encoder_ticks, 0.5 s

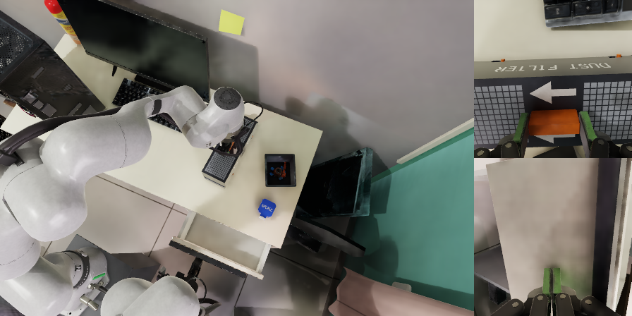R joints 68 42 11 -150 -114 114 102, 213 -19 -84, 81 10 -57, 57 4 82, 0. L joints -6 30 -17 -104 11 132 -117, 604 63 112, -1 -1 -100, 100 1 -1, 50. Camera 294 -122 1147, 26 13 -96, 47 -88 1
2816,2522,2172,347,746,3349,3209,0,1983,2394,1850,868,2171,3552,715,50

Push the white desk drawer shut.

2724,2490,2074,394,620,3431,3131,0,1981,2398,1851,866,2174,3559,713,11
